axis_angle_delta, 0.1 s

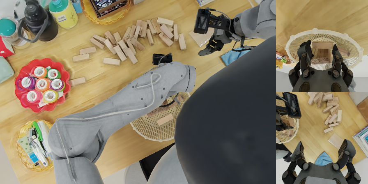R 359 -281 172, 39 41 -82, 72 -69 0, 119. L 285 -77 53, 6 6 -100, -57 -81 -8, 65. Camera 185 83 946, 16 -10 -98, -52 -85 0

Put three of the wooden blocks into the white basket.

right position: 0.0 0.0 0.0; rotation: -0.88 0.47 -0.11 0.1; gripper: 12.0
left position: 0.1 0.0 -0.6; rotation: 0.48 -0.86 0.13 0.5; gripper: 4.4
